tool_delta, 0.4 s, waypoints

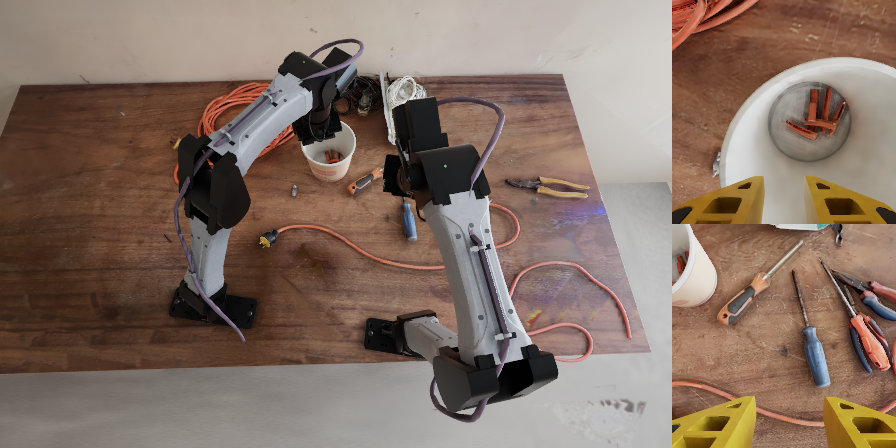R 136 572 305, 8 89 45, 99 -1 -15, 33. L -49 680 475, -7 97 23, 96 0 30, 19. Camera 826, 0 94 35, 100 0 0

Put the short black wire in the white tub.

R500500500500500500501 L469329498501491479501
